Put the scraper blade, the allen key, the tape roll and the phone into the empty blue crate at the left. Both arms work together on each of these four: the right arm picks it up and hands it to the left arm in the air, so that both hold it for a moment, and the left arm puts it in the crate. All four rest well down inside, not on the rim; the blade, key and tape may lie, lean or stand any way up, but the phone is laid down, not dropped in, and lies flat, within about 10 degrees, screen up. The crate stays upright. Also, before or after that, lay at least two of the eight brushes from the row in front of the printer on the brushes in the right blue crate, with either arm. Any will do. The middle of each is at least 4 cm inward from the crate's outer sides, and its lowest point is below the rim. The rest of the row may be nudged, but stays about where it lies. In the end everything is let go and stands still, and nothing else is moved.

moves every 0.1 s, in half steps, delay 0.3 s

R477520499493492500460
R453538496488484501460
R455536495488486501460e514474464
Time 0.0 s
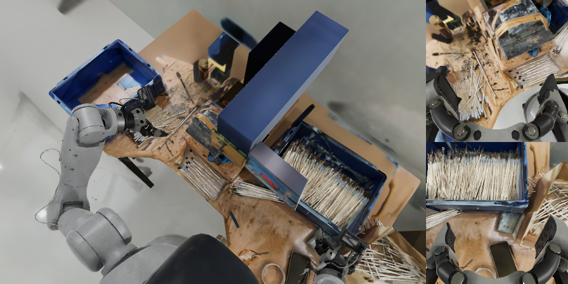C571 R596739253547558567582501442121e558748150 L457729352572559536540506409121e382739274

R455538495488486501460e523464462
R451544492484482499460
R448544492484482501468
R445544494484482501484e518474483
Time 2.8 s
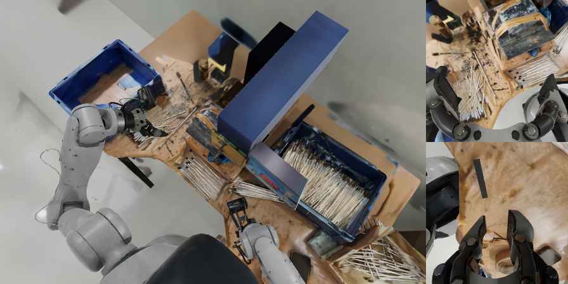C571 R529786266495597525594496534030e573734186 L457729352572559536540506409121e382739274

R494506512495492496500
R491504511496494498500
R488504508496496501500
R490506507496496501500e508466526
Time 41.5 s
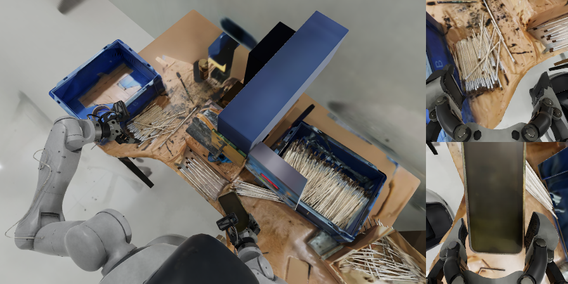C571 R524783271492573568582466546088e583718176 L426762355566566535542506409108e369728259

R451490553506480491490 L530518462508522504500
R450492554504478492490 L533518460508524504500
R453494552504480492490 L534512465509522503500e484464509
R454492553503482491490e470510552 L531514467511522505500
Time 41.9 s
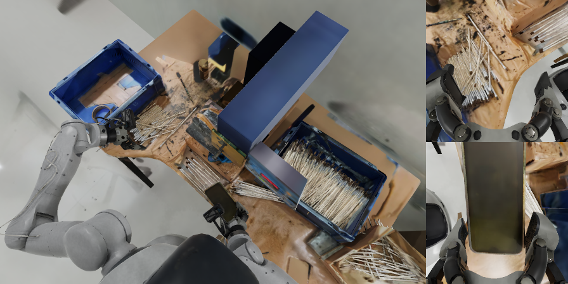C571 R514782281487572568573461556088e580720189 L433763349573562529527513405108e366723258

R450492554503480491490e467510554 L532516466512524504500
R449494552504480495490 L534512472511522502500e494484512
R450496551504480492490 L536512468511524502500e495482513
R453494555503480491490 L537516462515526504500
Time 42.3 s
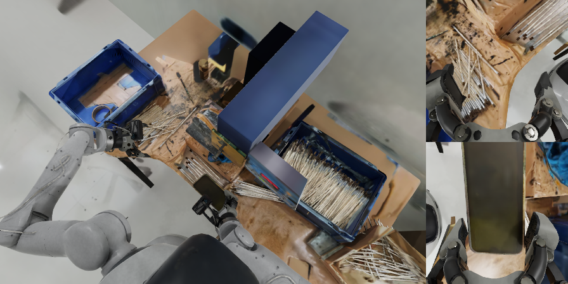C571 R505781291482572567561455565088e575720201 L439765342575562522511522403108e363718259

R459492543503484493490 L528514471511520502500
R481494522502494496490 L536512471513522501500e491468523
R496498508 L543516463519528504500e488454535
R501502502 L546524447517534508500
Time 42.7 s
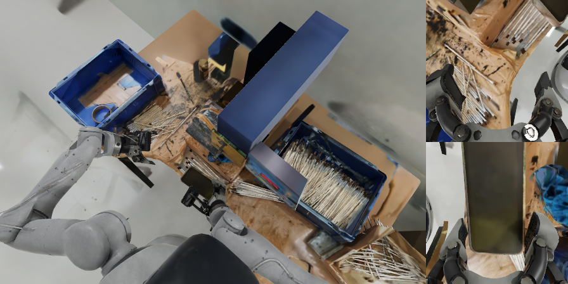C571 R496780300476572565550451572088e569720210 L444768336577562516495530405108e363716261

L546524451516534506500
L553520454518532505500e501466548
L555520453518532505500e505464553
L533518460509522503500
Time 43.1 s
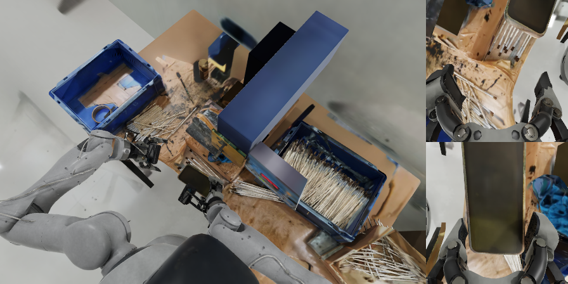C571 R493779303476572565547450573088e567719213 L452771330578562509478541412108e362711266

L536516468507516503500
L546518468509516503500
L549514466510516500500
L530510477506510501500
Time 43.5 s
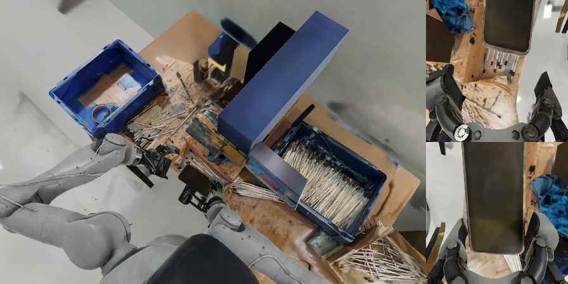C571 R493779303476572565547450573088e567719213 L461775322578563501460550423108e362706274

L526508485
L529508490
L529506485
L524506489
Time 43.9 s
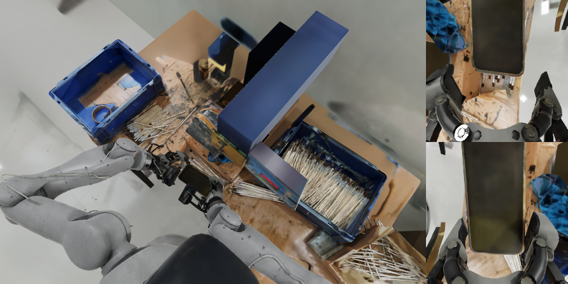C571 R494779303476572565547450573088e567719213 L469779317576565497453553430108e364705280

L519504492e509494520
L515502494e507492517
L512504492
L513502494
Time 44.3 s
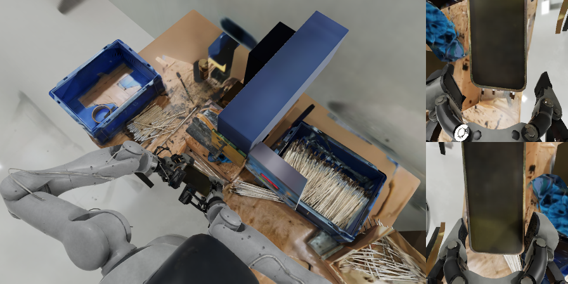C571 R494779303476572565547450573088e567719213 L474780315576565497452554430108e366706284

L513502494
L513502494
L509502496
L506498498502502499460
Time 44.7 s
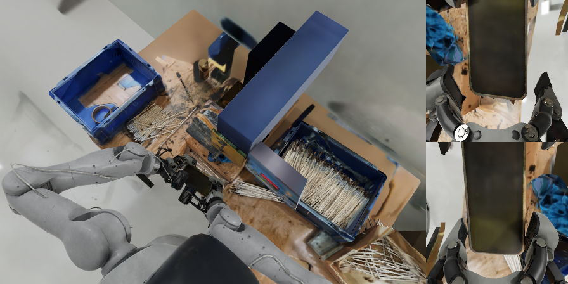C571 R494779303476572565547450573088e567719213 L476781313576565497452553430108e367705286

L503498501502502499460
L503498501502500499460
L503498501500500500460
L503500501500500500460
